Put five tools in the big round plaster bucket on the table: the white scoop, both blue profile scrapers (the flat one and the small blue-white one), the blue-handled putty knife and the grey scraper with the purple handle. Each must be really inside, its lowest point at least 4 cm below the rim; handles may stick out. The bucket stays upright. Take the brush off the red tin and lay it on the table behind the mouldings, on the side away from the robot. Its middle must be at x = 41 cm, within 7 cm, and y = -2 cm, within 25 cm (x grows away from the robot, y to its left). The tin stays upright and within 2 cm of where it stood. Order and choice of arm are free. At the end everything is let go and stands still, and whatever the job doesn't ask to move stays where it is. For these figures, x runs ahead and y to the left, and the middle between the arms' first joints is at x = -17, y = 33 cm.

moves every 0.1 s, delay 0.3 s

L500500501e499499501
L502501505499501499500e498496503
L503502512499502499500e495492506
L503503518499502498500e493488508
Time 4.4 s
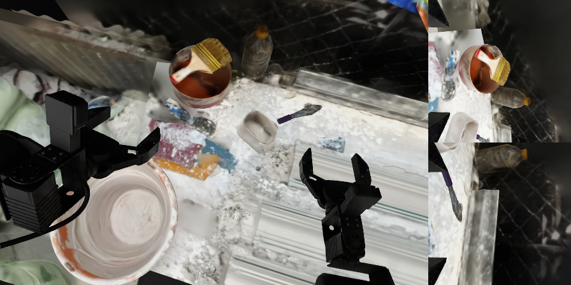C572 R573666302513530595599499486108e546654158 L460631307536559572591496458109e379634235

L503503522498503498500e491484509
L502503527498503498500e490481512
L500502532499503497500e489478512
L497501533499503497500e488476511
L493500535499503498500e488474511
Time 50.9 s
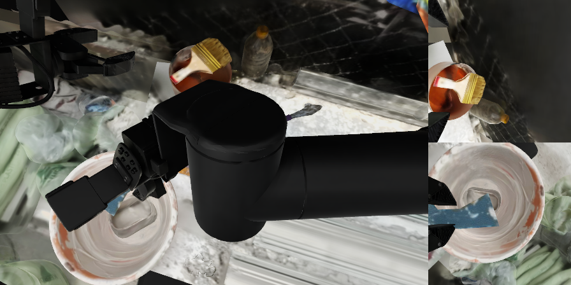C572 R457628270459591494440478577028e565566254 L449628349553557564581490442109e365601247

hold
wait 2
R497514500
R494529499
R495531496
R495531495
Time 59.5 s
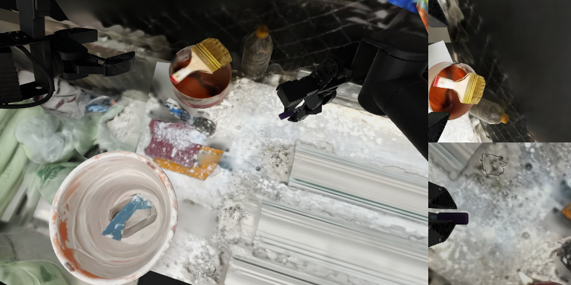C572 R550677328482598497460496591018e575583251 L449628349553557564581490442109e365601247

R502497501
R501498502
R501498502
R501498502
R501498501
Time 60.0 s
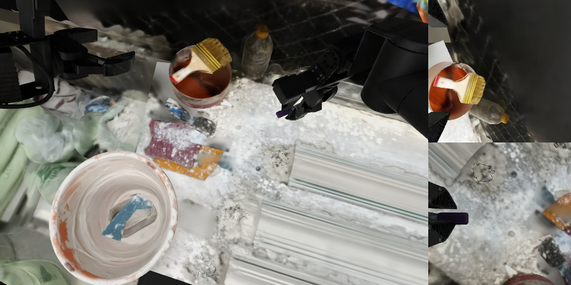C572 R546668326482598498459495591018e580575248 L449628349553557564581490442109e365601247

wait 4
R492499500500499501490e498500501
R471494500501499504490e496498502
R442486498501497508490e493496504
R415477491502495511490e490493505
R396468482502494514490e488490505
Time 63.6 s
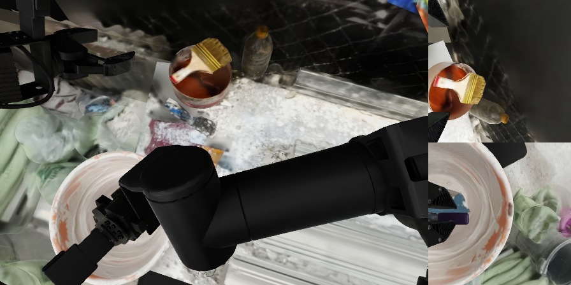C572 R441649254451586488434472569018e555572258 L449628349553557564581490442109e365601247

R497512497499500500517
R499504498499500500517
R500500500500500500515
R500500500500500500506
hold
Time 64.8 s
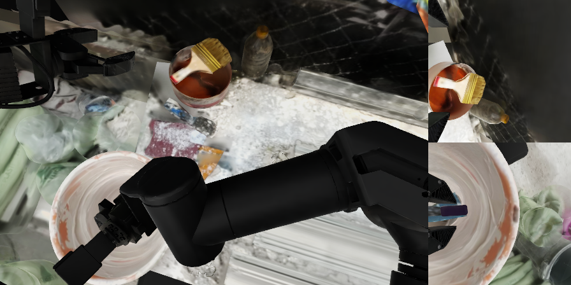C572 R438659252451586488433472569033e552580259 L449628349553557564581490442109e365601247

R512452511501500501519
R512452514501500500507
R511453519
R510453521
R506472514
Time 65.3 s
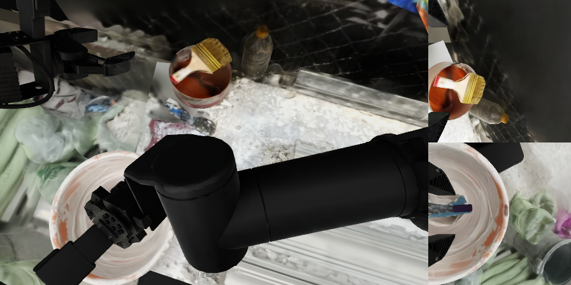C572 R444638254452586486433473569056e560569256 L449628349553557564581490442109e365601247

R501489506
hold
hold
R499501507499503501500e501502500
R496505527497511503500e501509502
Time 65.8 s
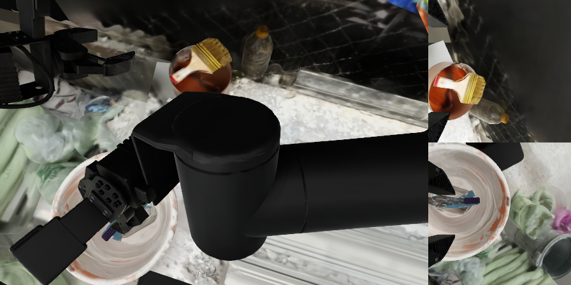C572 R448622260452587487433473569058e564562253 L449628349553557564581490442109e365601247

R497514554493523505500e501519505
R503527576489532506500e500528507
R516543590488539504500e499534507
R534561594487543500500e498538506
R552577586486543497500e498540505
R567588571486542493500e498541503
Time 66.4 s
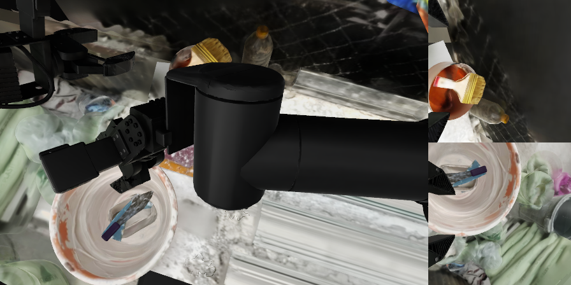C572 R448629285442582498465477591058e564570255 L449628349553557564581490442109e365601247

R575591550487538490500e498538501
R570582528488530490500e497533499
R558565513490522491500e497525499
R536540504494514494500e497516499
R513517500497505497500e498507500
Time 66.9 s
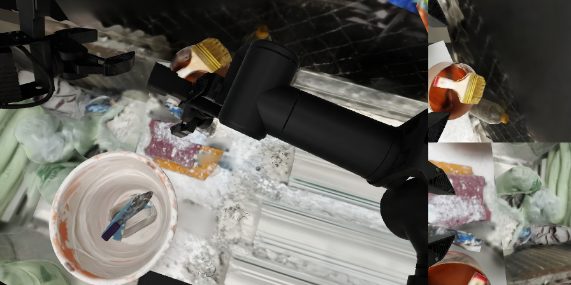C572 R478667321458589519533496594058e563587257 L449628349553557564581490442109e365601247

R502504499
hold
hold
hold
R497511504500502500500
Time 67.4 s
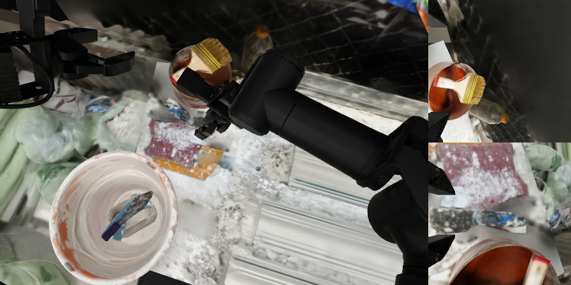C572 R491681323467593518548500588058e562594256 L449628349553557564581490442109e365601247

R495521508
R495526504
R499524500
R500516499
R500509499
R499503500500501500494
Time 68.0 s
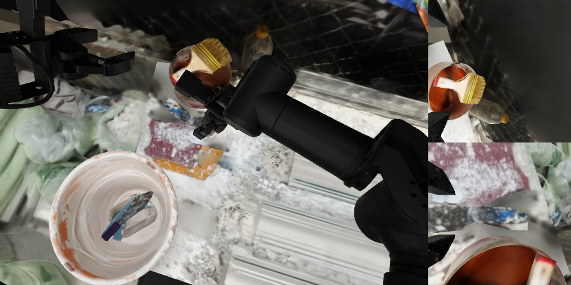C572 R490688326468593519550500587058e559597257 L449628349553557564581490442109e365601247

R500501500500501500494
R499500500500500500488
R500500500500500500488
R500500500500500500488
R500500500500500500490
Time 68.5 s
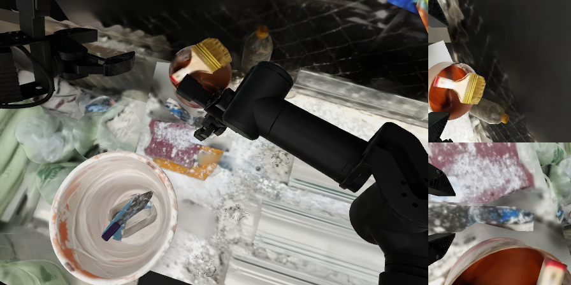C572 R490691326468593519551500586053e558599256 L449628349553557564581490442109e365601247

R500500500500500500493
R500500500500500500494
R500500500500500500494
R513500492500500500504
R526501485
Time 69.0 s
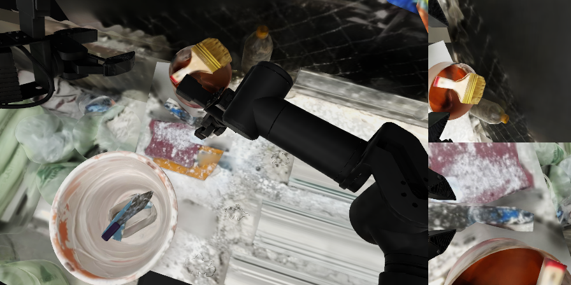C572 R490691326468593519551500586043e559599256 L449628349553557564581490442109e365601247

R523501489
R523500488
R528500484
R524501490
R524501491
R528500490
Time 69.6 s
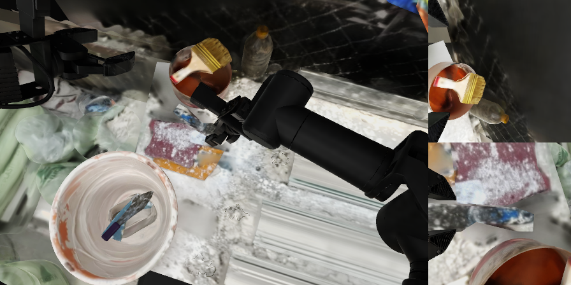C572 R498691320468593519550500587043e568599253 L449628349553557564581490442109e365601247

R526500493
R512501497500500500516
R502500499500500500516
R501500500500500500513
R500500499500500500505
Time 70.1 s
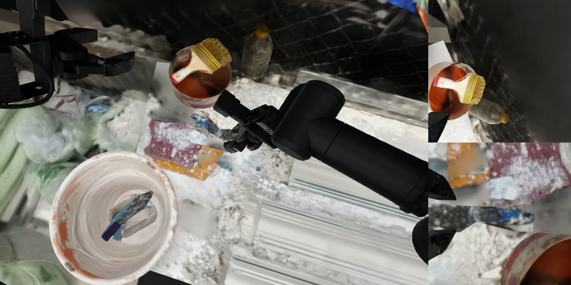C572 R511691316468593519551500586043e579598248 L449628349553557564581490442109e365601247

hold
hold
hold
R491499504
R484499507
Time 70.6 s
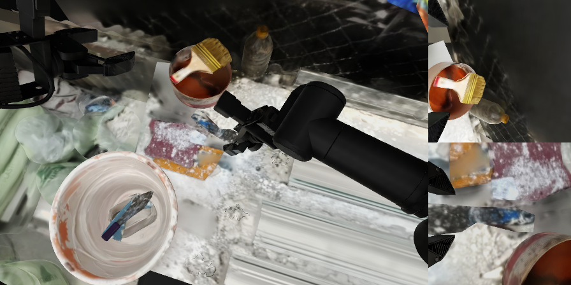C572 R511691315468593519550500586058e579598248 L449628349553557564581490442109e365601247

R481499507
R489500503
R492500503
R491500503
R490500503
R491500503
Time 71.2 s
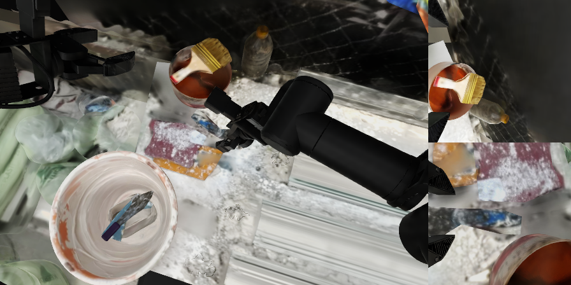C572 R505691318468593519551500586058e575598250 L449628349553557564581490442109e365601247

R493500503
R492499503
R492500502
R494500502
R498500501
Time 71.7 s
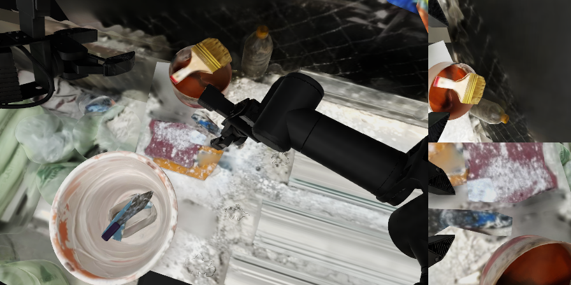C572 R502691319468593519551500586058e572599252 L449628349553557564581490442109e365601247

hold
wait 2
R499504500497500494492
R499508500493501488492
R495504501495500492484
R497500503499500497484
